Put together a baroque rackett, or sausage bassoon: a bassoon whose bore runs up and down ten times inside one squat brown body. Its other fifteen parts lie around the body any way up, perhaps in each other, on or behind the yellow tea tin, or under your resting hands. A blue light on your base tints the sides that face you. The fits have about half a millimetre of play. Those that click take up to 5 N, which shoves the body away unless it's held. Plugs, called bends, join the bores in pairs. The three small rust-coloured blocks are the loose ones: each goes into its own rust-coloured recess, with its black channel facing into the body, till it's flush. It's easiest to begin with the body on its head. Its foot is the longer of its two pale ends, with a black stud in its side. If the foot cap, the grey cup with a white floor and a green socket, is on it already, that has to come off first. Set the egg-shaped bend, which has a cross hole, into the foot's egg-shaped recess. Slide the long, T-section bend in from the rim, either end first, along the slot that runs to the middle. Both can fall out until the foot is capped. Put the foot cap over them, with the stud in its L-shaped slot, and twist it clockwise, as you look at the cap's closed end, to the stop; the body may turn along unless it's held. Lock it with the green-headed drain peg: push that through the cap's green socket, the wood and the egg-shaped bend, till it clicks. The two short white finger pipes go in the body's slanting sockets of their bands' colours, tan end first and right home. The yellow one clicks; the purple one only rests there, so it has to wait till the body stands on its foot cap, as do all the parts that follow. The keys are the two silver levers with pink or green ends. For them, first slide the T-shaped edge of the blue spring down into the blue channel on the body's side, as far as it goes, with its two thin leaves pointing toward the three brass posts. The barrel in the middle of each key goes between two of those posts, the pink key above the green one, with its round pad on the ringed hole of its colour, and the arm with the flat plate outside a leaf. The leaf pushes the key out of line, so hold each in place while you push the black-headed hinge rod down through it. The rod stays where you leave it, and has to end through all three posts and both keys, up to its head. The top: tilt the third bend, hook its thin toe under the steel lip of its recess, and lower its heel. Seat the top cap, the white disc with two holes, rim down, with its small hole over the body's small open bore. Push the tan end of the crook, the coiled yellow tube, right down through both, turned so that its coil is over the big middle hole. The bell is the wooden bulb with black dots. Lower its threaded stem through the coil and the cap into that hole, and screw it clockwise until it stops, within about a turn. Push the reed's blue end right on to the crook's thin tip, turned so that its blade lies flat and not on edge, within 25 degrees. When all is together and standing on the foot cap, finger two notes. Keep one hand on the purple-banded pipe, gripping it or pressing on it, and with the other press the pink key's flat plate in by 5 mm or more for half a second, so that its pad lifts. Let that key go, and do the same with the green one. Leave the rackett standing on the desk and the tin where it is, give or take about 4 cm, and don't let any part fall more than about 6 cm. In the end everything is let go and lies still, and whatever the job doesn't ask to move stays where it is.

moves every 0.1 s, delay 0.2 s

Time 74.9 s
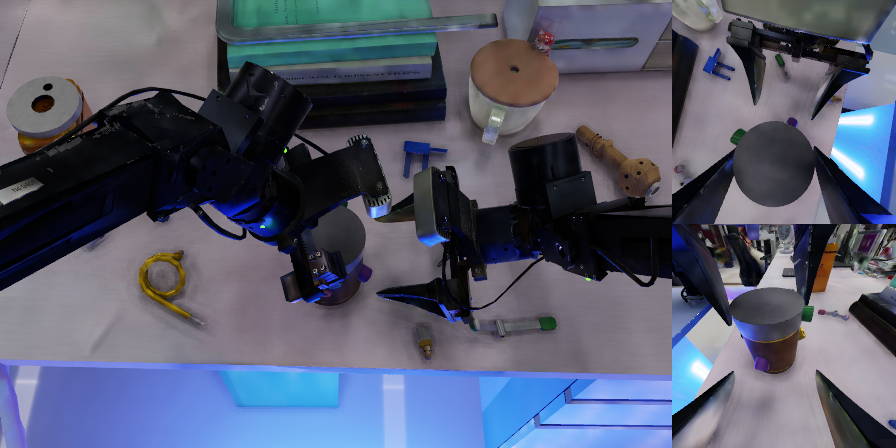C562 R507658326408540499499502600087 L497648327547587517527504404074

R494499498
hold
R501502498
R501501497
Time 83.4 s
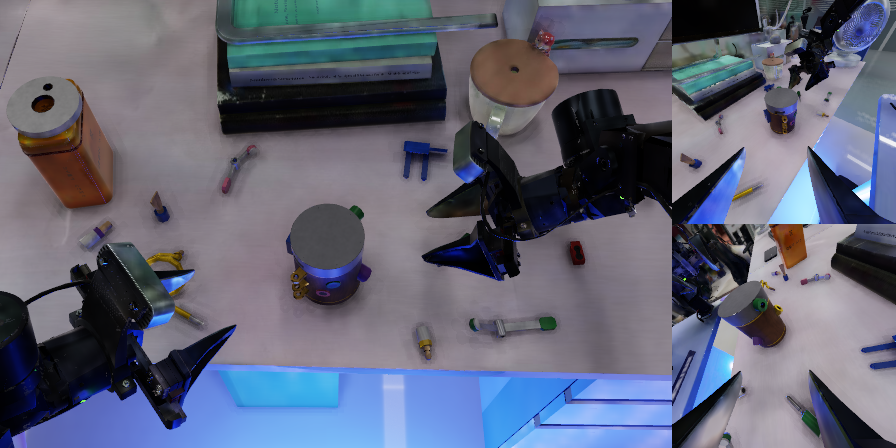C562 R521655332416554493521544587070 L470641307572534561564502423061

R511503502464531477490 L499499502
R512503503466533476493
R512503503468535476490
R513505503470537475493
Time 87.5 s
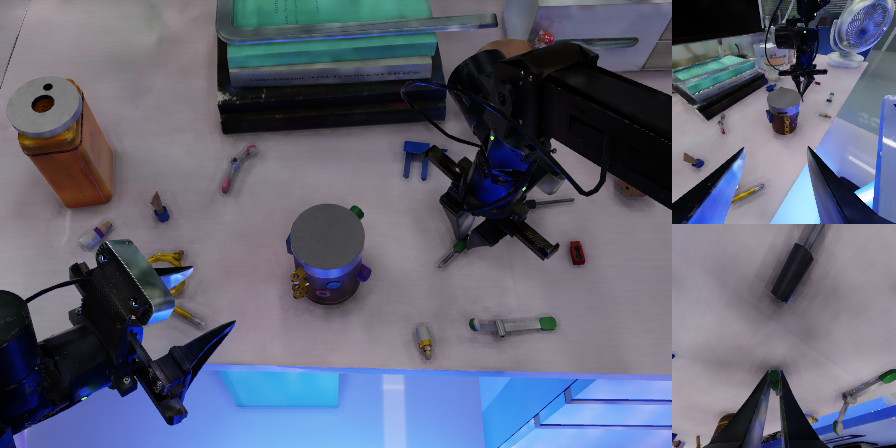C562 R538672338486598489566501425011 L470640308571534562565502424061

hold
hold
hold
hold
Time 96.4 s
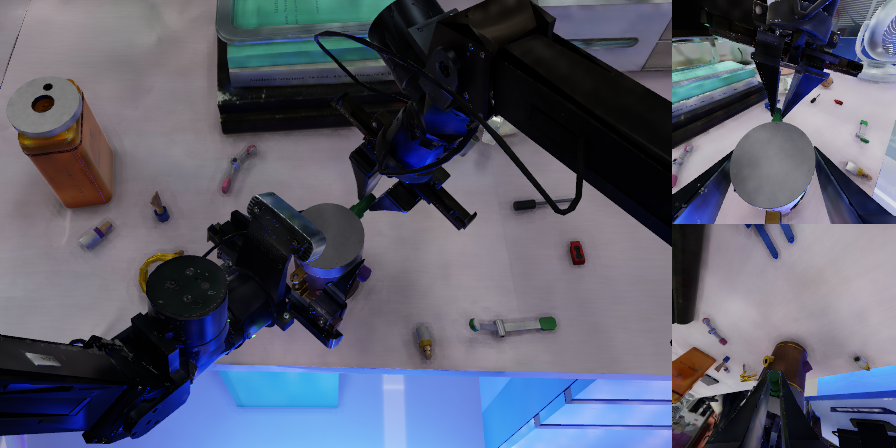C562 R508651340462592498569527433012 L497650327563526573575502434074

R495501495
R495500495
R495500495
R495500495
R495500496
R496500496
R496500496
R496500496
R496500496
R496500496
R496500496
R496500496
R496500496
R496500496
R497500498
R499500499500500501500
R499500499500500501514
R499500499499500500509
R502500502
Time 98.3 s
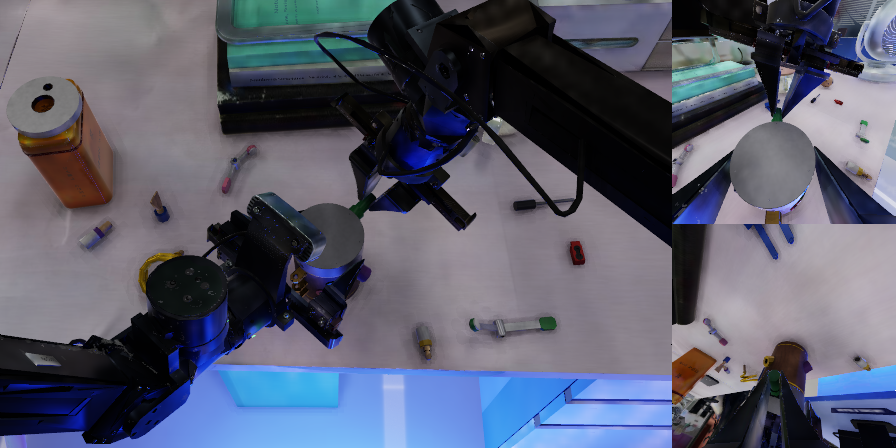C562 R507651339461592498569527433013 L497649327563526573575502434074

R510501510502503497500
R510501510502502497500
R510501510502502498500
R512496509503503497500
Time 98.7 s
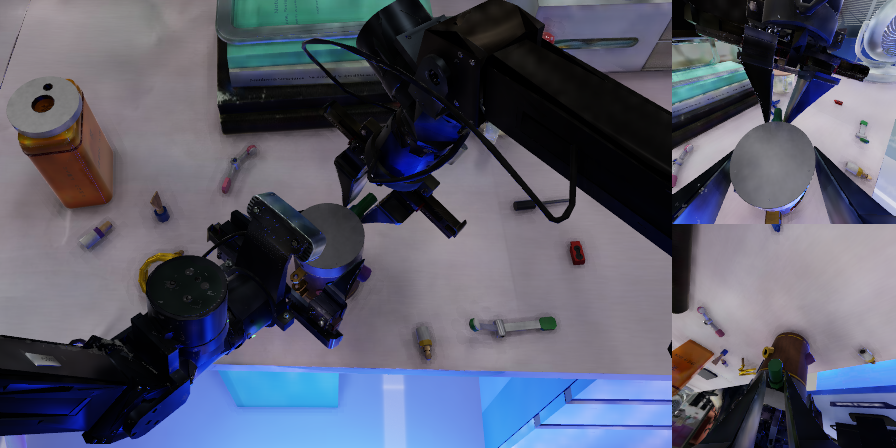C562 R505650337459591495570527434021 L497649327563526573575502434074

R512491507503502497500
R509487504
R509483504
R508488504
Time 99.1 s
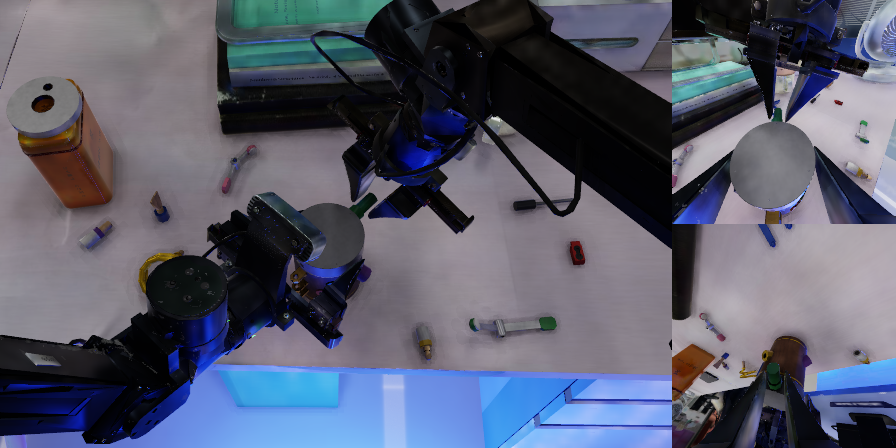C562 R507649338461592496569526432021 L497649327563526573575502434074

R506494503
R505498503
R504498503
R504498503
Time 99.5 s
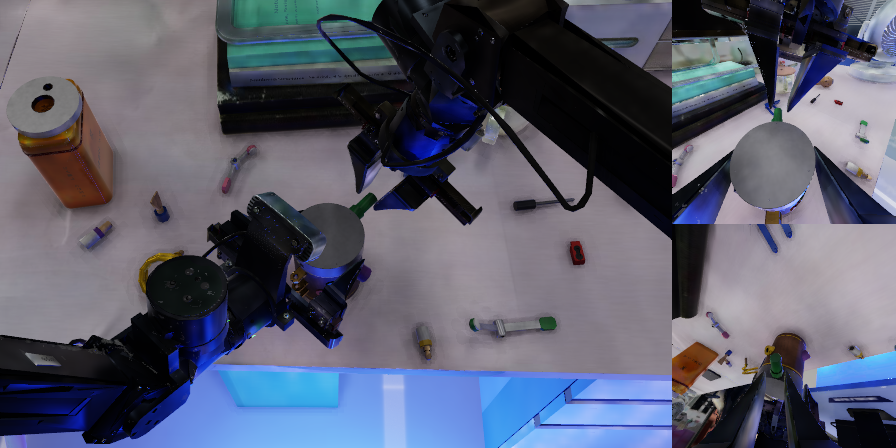C562 R508646338461592496569526432021 L497649327563526573575502434074

R504498503
R503498503
R502499502
hold
hold
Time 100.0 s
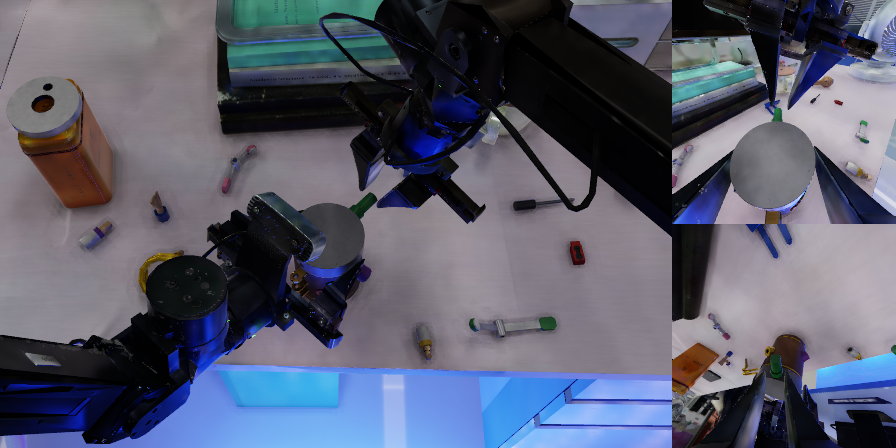C562 R509646339462592497569527433021 L497649327563526573575502434074

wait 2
R515484497497500500504
R531467493495500500500
R543457487492500500509 L500496500
R548456483490500500508 L500491500
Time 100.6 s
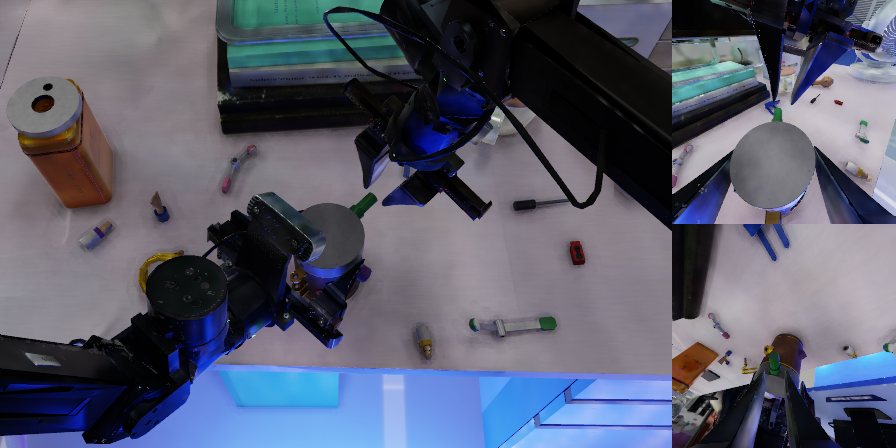C562 R512642338462592496569526433023 L497649327563526573575502434074

R541463480493499501511 L499481500
R533469479497499503508 L499471501
R519478486517499507511 L495459504
R509486492533500511508 L490453506500500501490
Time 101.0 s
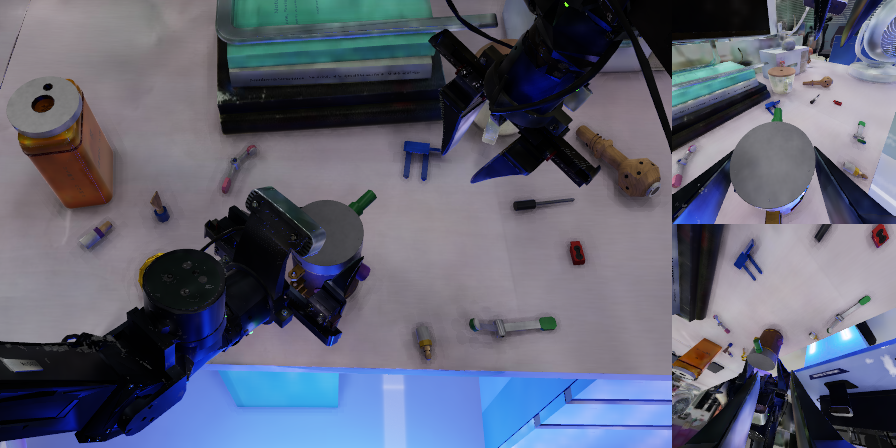C562 R529626335461592492567522430035 L497646327563527572575502434074

R501486500545500514511 L488446507498500501490
R499486507548501515508 L489443506497501501490
R499487507548501515511 L495458502489499485490
R498484507548502516508 L500474498482496470490
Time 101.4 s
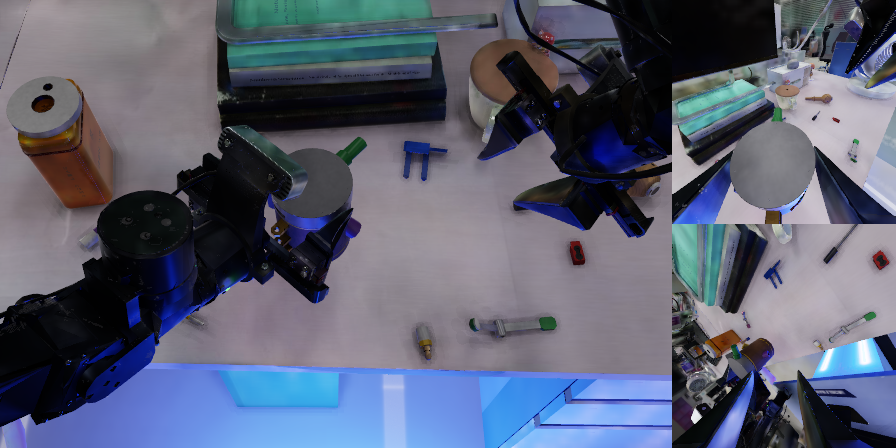C562 R534620329450582527562556445049 L493626330562527573576501435074

R497482505548502517512 L504483496477496460490
R496479503547502518508 L505477498478496456490
R495477500547501519511 L506469499479497454490
R495475498548501519508 L507468499479498454490
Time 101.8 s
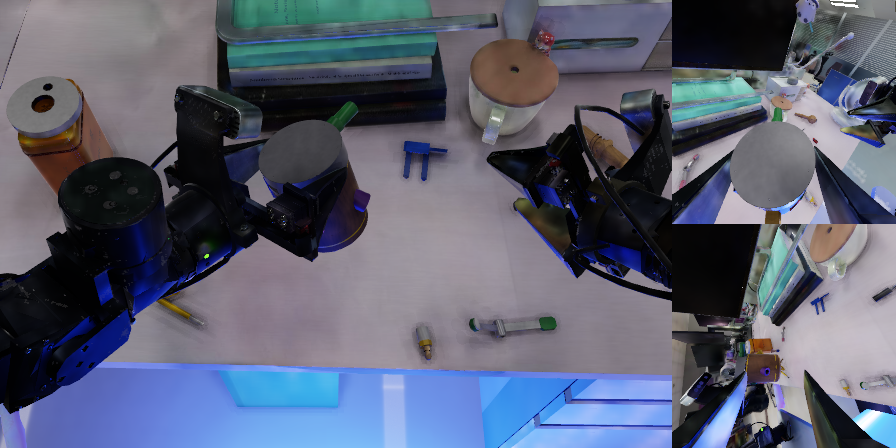C562 R535617328438544566548587487063 L493618330566522572574462444074

R487469489536498517512 L507471498478501455490
R480463480524495516508 L507473497477503455490
R466463472510491513511 L507472496477506455490
R455469468499488510508 L507472496477508455490
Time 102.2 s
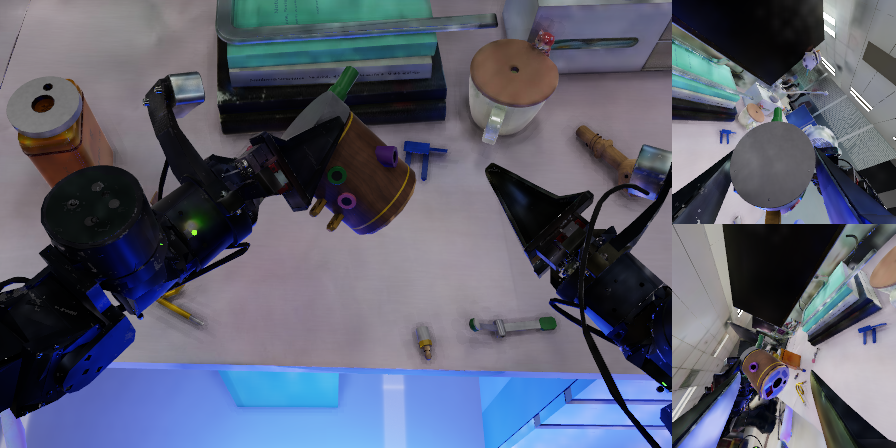C562 R531610324433496574530590531077 L496609330569505572542416465074

R470481480496492506505 L504480497486506471490
R490495495497499502500 L502487497494503486490
R500502503 L500493498499501495490
R499500502 L500495499
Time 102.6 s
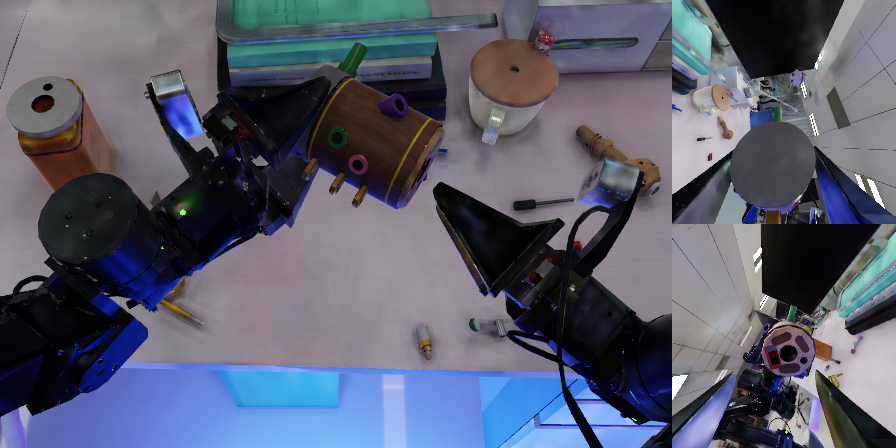C562 R519600314425486565516592537086 L499602329572491569501401486074

L499495499
L499495499
R499498500 L499496500
R499497500 L500497500
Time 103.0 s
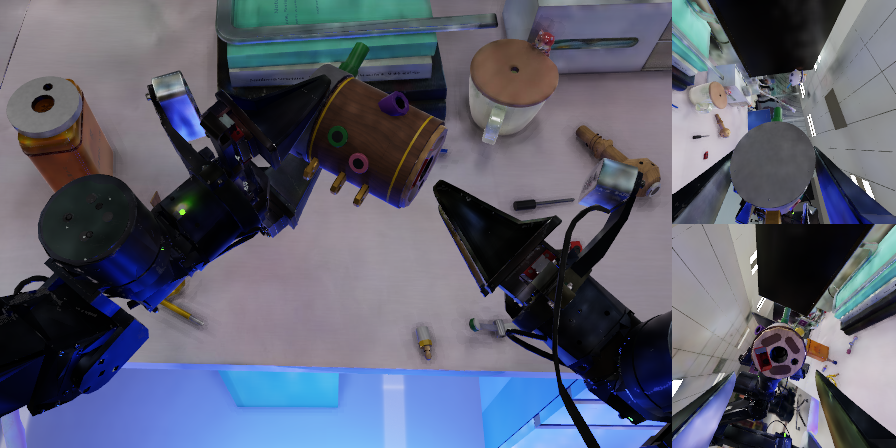C562 R519601315426488567517592536086 L499602329572491569499401487074

R500498500
hold
hold
hold
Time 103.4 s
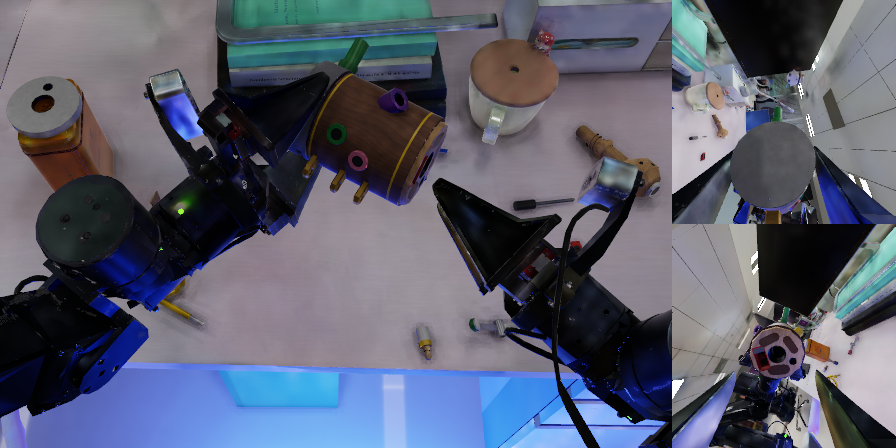C562 R519600315426487566516592536086 L499601329572489569498401487074

hold
R492498508
R484497516
R480496520
R481494520
R484494517
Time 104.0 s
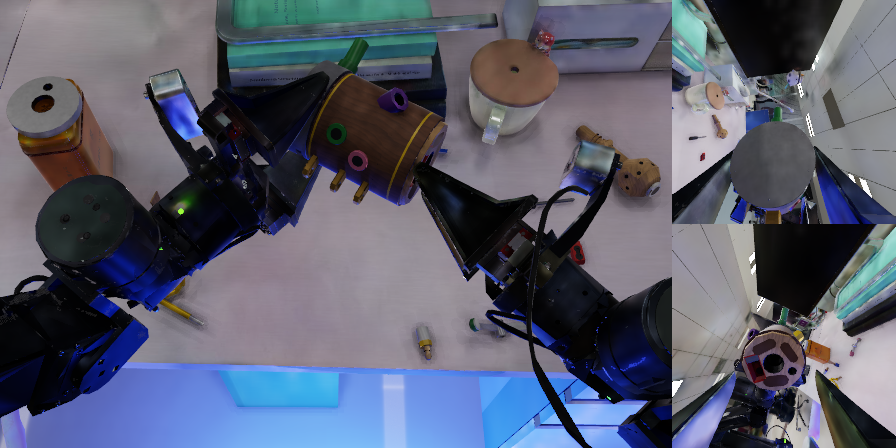C562 R515600319426488566516592535086 L499601329572489569498401487074

R486494515
R489495511
R491497508
R494498505
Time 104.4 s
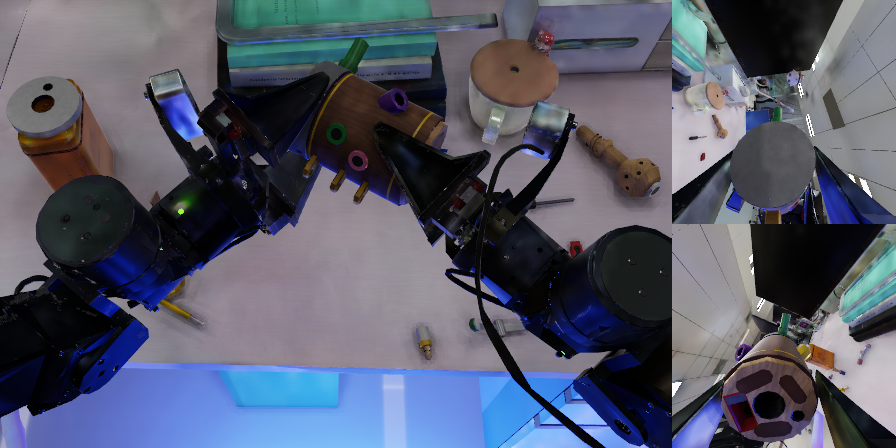C562 R509599325426487566516592536086 L499601329572489569498401487074

R496499503
R498499501500500501460
R499499500500500501460
R500499500500500500460
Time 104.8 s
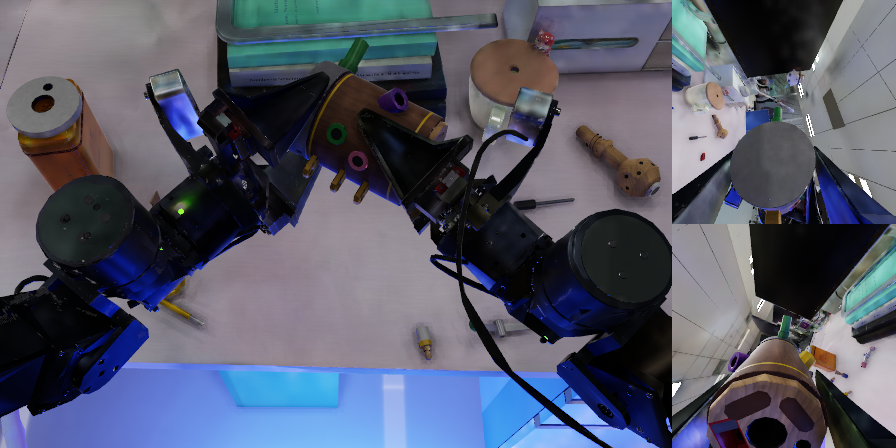C562 R506598328426487566516592536079 L499601329572489569498401487074

R500499500500500500460
R500500500500500500460
R500500500500500500460
hold
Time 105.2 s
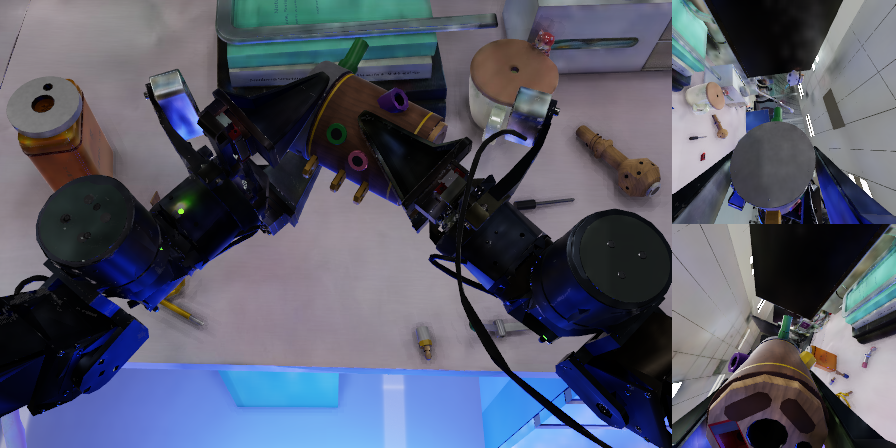C562 R506598328426487566516592536072 L499601329572489569498401487074

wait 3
L500500500500500500514
L500500500500500500514
L499500499500500500512
L499504499
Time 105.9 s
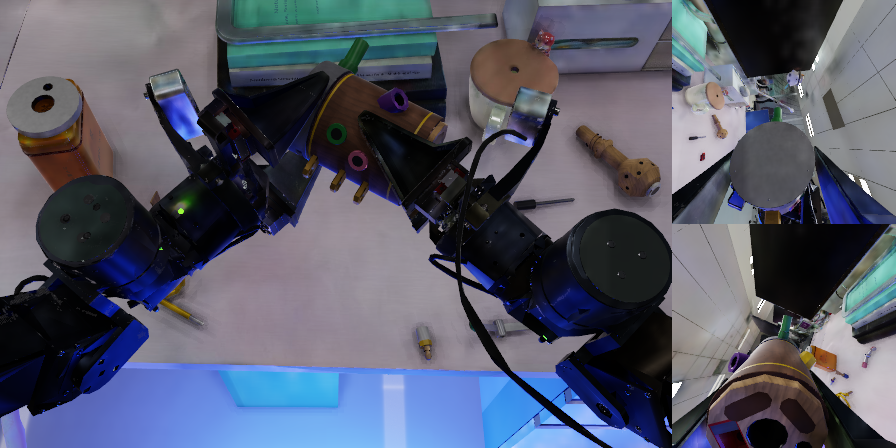C562 R506598328427487567516592535072 L499600329572488569497401486080

R500498499 L494506494
L488507489
R502498501 L484509485
R504499503 L482510483
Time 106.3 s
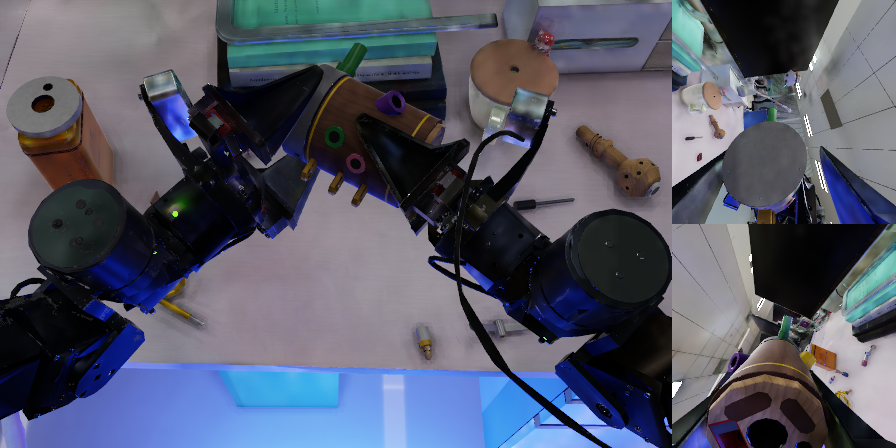C562 R505598327425487565515592535072 L498600327572487569496401486088

R506499505501504500490 L480516480500500506500
R505499504501504500490 L479522477502500509500
R500507499497501494490 L482532479508498524493
R495511494494498489490 L485542483513496538493
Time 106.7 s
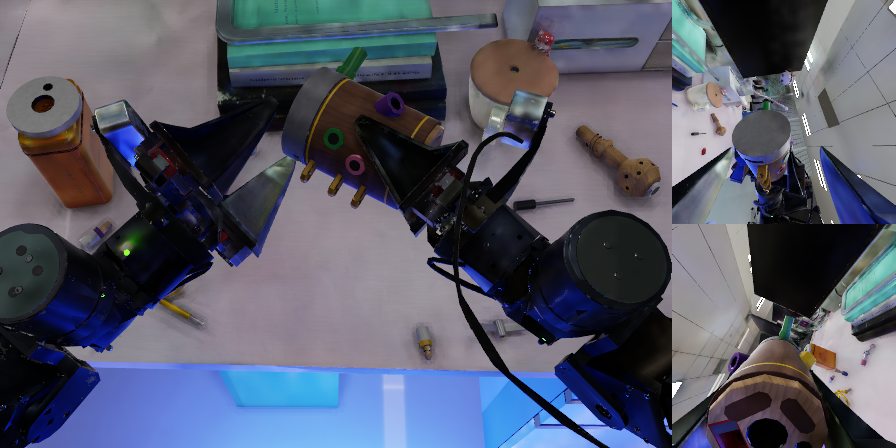C562 R507599329427489568517593534072 L490599320571484568496402481088

R494527493486498476490 L485548482517497546491
R495539493480499466490 L484553480518499549494
R497549493478498460490 L483556478518502549492
R499554493477497458490 L482556477518504548494
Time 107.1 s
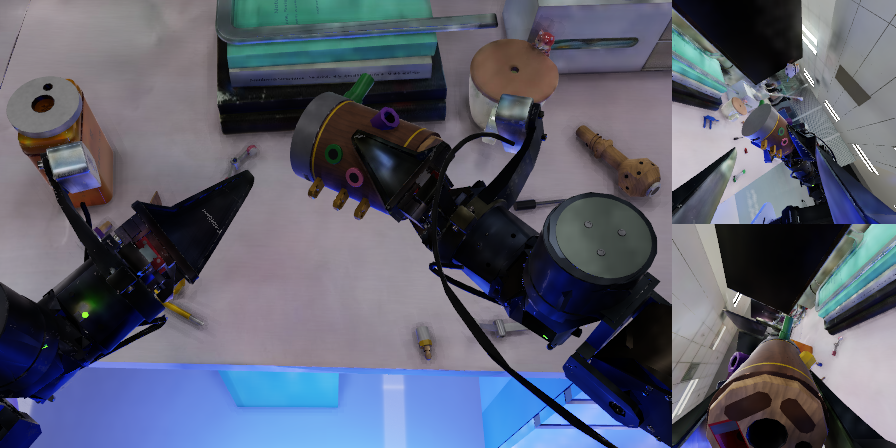C562 R506608329429514569538590521072 L482605312572495569533414460078

R500556492477494457490 L482557476518507548491
R500553491478492458490 L481557475518509547494
R501550490478490458490 L480557474518512546491
R502548490478489458490 L479557472518514546494
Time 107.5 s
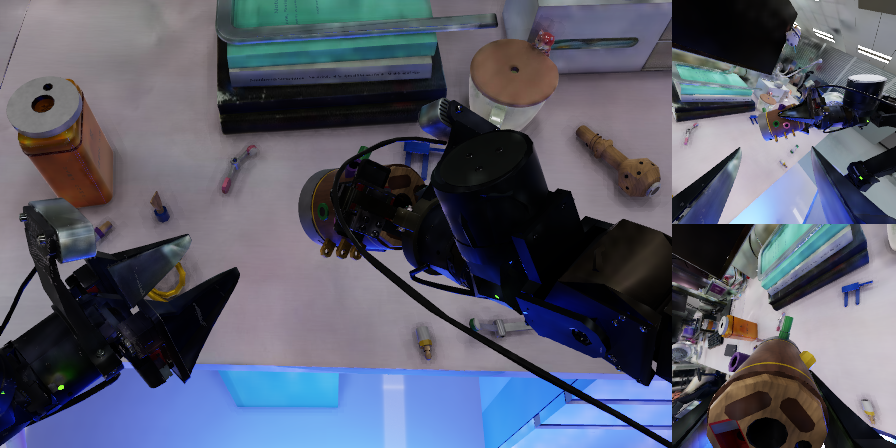C562 R505629328450567555580560500072 L474617304572512568566458438068

R505544490479489462490 L488545481509510531500
R507541489480489465490 L495532489500506517500
R507533490488493478490 L498522495495502507500
R506528490494496490490 L499518496494501505500
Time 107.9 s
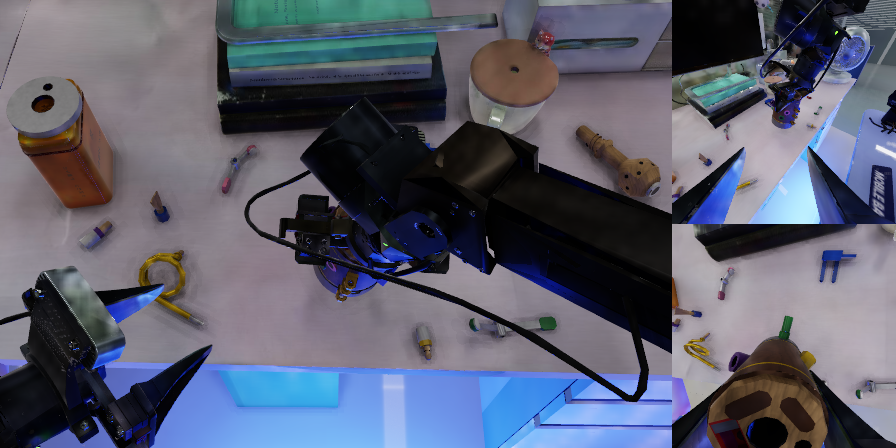C562 R504647327485594529599515501072 L468627298572526565566502425061

R505514493498498497490 L499517496494501504500
R502505496 L499517497494501504500
R502501496 L499513497496501503500
R503501495 L500509498497500502500
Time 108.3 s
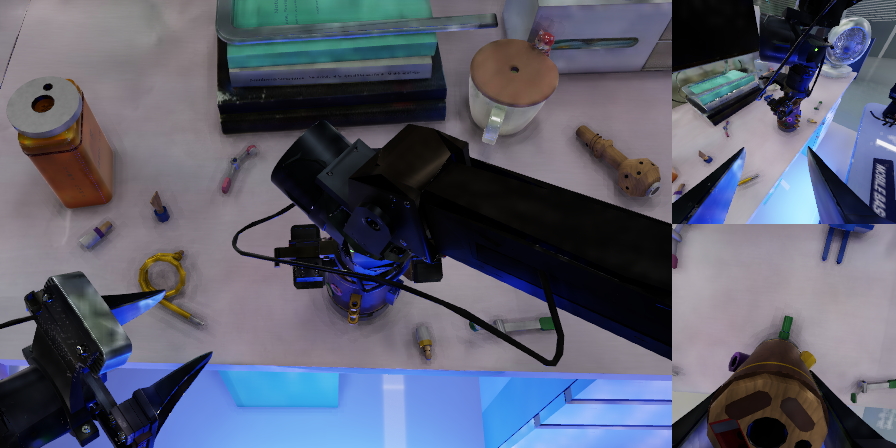C562 R505656325496597523600503506072 L467629297572529563566503425061

R504501495498500498490 L500505499
R504501495498500498490 L499502500
R503500495 L499502501
R502500496
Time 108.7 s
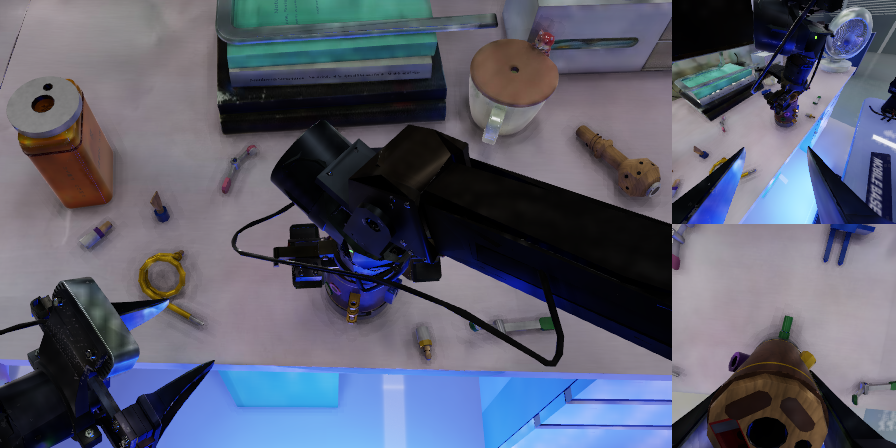C562 R505656325496597523600503506072 L468631296571533562565503424061

R501500498
hold
hold
R500502500
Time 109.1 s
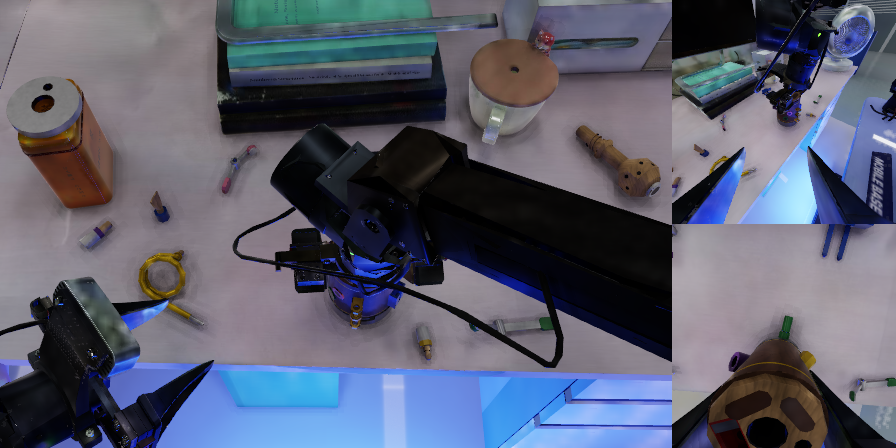C562 R506657324497598521600502506072 L467632297571533562565503424061

R499505501
R499506501
R499505501
R499505501
R499505501
R499505501
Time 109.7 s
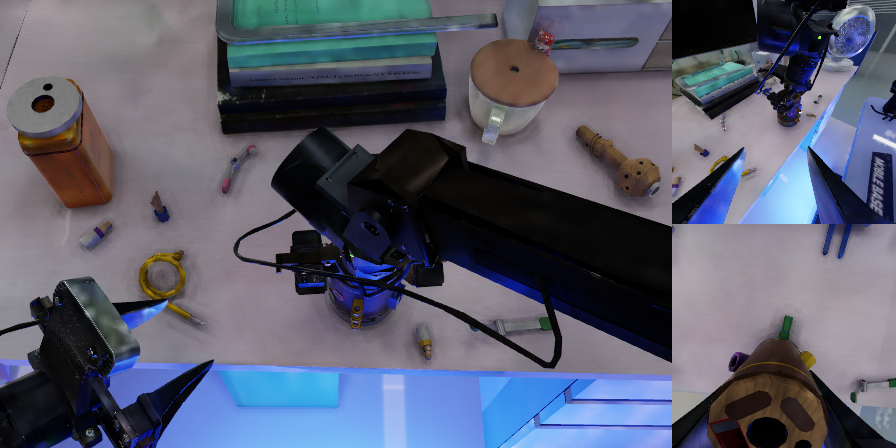C562 R506658324497598521600502506072 L467632297571533562565503424061

R499504501
R499503501
R499503501
R499503501
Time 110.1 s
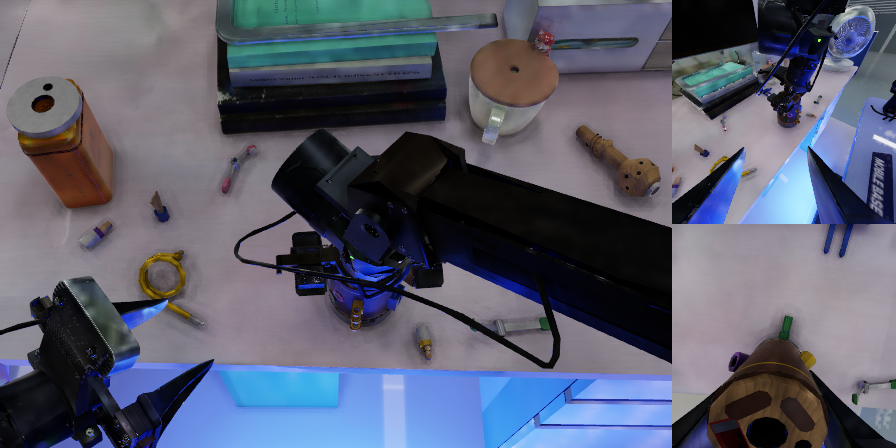C562 R506658324497598521600502506072 L467632297571533562565503424061

R499502501
hold
hold
hold
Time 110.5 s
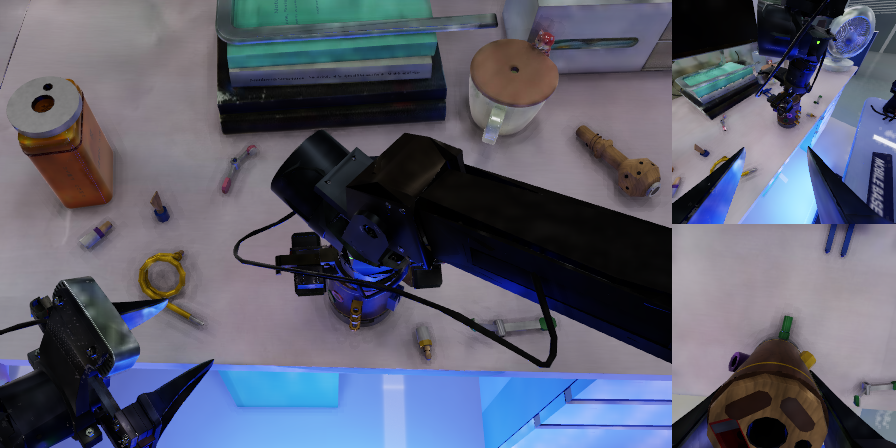C562 R505659324497598521600502506072 L467632297571533562565503424061

hold
R500500500500500500517
R500500500500500500517
R500500500500500500514
R502501498
R502502498
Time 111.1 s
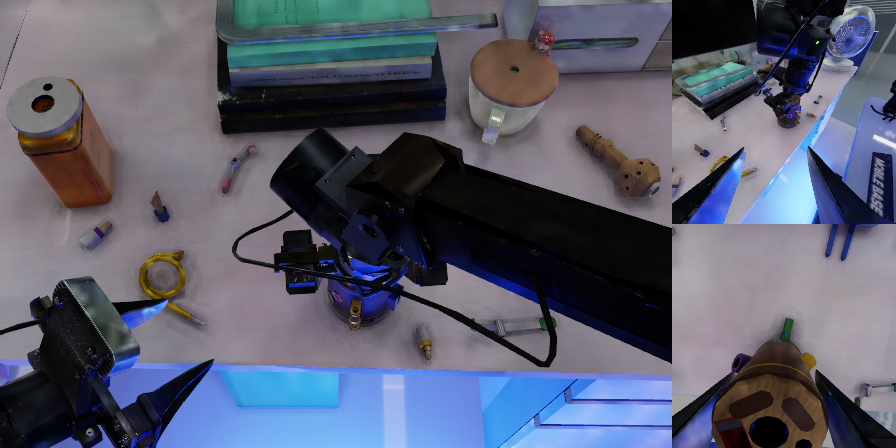C562 R505658325497597522600502506086 L467632297571533562565503424061

R501502498
R501501498
R501496496
R501491495
R500487495
